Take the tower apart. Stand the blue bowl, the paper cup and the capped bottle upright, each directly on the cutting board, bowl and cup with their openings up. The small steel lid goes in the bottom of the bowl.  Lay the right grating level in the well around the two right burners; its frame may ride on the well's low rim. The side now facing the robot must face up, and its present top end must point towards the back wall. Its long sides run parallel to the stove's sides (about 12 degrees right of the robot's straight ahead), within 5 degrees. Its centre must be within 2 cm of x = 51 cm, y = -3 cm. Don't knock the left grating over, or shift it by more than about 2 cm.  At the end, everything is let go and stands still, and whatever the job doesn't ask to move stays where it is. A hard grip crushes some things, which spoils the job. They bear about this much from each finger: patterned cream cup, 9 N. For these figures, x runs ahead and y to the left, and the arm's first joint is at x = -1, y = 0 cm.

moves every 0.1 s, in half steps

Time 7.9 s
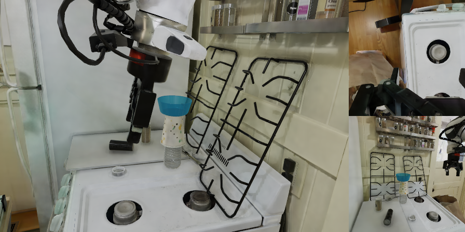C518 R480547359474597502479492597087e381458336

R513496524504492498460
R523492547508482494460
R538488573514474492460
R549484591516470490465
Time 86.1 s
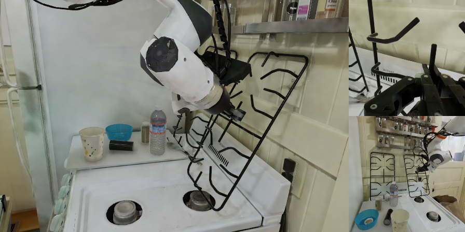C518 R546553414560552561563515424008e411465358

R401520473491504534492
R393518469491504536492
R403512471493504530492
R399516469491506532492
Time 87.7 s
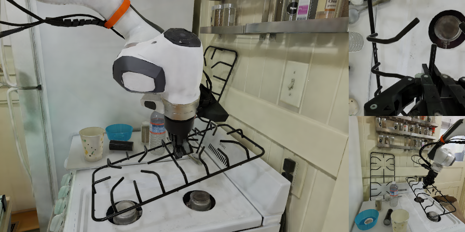C518 R505581401501591542539538416008e405462351

R468592491483502546492
R482572495487502534492
R490574498491502528492
R492576500493500522492
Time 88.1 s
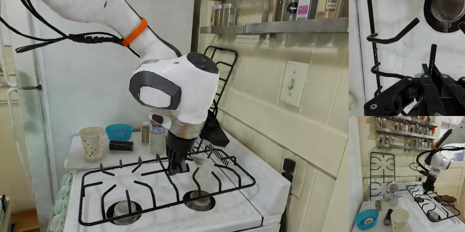C518 R502593399486593535533537413008e414466358

R492562502497500518492
R494562506500502512492
R496556510504502510492
R498548514506502506492
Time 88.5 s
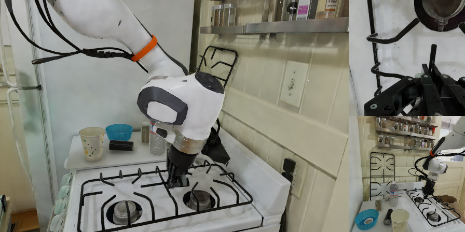C518 R502603398482593532530536412008e420471363

R498538514506500504492
R498532514506500502492
R498526514506500502492
R498524512508500500492
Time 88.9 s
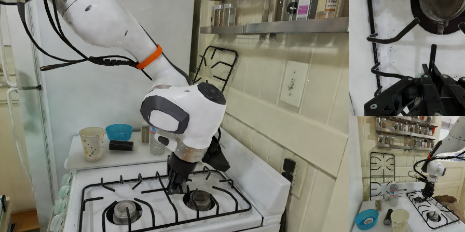C518 R502608399480593531530536412008e423473366

R500522510508500500492
R498522510506500500492
R498522508506500500492
R498522510506502500492
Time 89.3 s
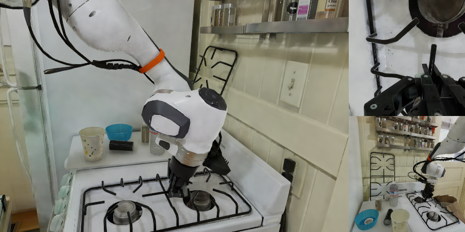C518 R503611399480593532530537412008e424475367

R496520510506502500492
R494520508e506508512
R494520508e504508512
R492520506
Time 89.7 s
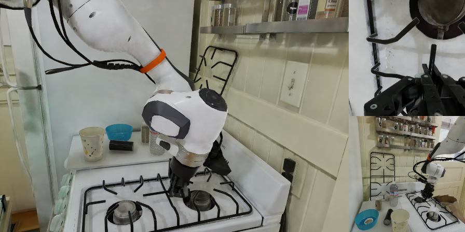C518 R503611399480592533529538412008e424475367

R492520506
R492520506
R492520504
R494514500
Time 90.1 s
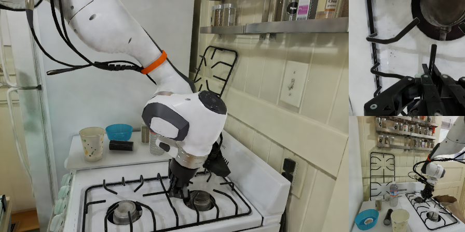C518 R503611400480592535529539413008e425475368

R494514498
R492514498
R492514498
R498512500498498500522
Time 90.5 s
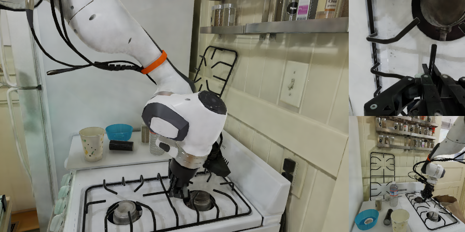C518 R503611400481592535529540413008e425475368

R502512504498500500522
R504510504498500500521
R506508500498500500512
R512486490
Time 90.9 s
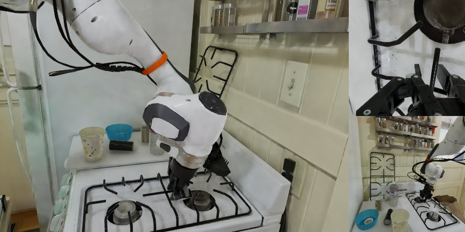C518 R504612402481592535530539413030e425476369

R515464480
R519432467498500502540
R517404458498500504540
R511382450498500504540
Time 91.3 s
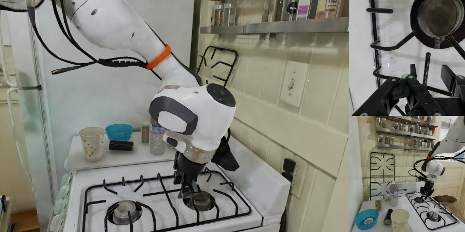C518 R509605399482592535531539413046e424475367

R504368446498500506540
R497378448496502506537
R493392452496502506528
R485430462496502506520
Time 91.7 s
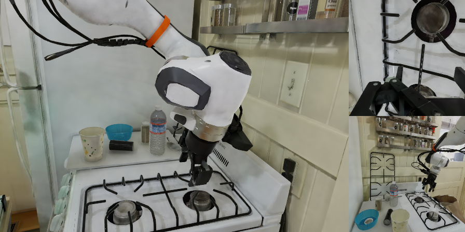C518 R513590394483592536531540414076e420470361

R481462473494502506511
R477484477494502508500
R477494479492502508500
R479496479492500508500
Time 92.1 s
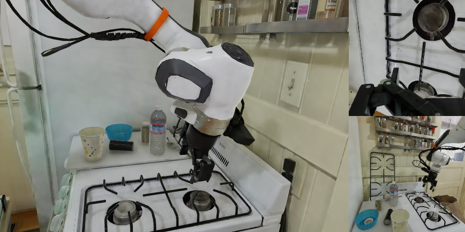C518 R513586393482591537531540414087e419469360

R479496479492500506500
R484494484496502504500
R488492490
R490492496
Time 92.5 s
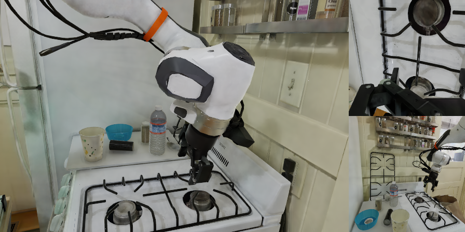C518 R511585391481592534530539413087e418469359

R492494500e492496500
R492498502
R494502502
R498504502
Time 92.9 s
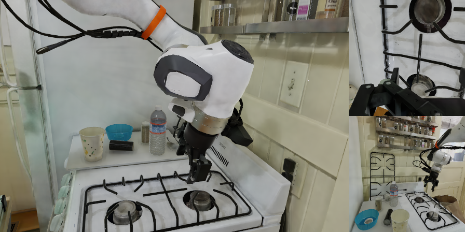C518 R510585390480592534529539413087e417468358

hold
R504502502
R506500502
R506502502
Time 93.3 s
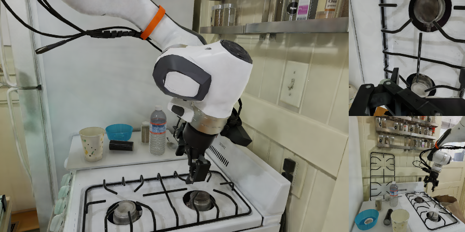C518 R510585390480592534529539413087e417468359

R504502504
R504502504
R504502502
R504504502
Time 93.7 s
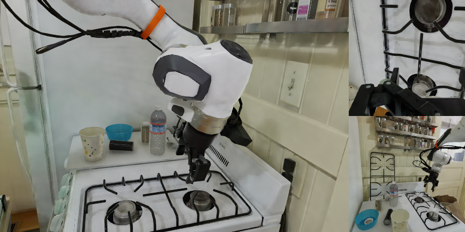C518 R510585391480592535529539413087e417468359

R504504500
R504504500
R504504500
R504504498
R504504498
R504504498
R504504500
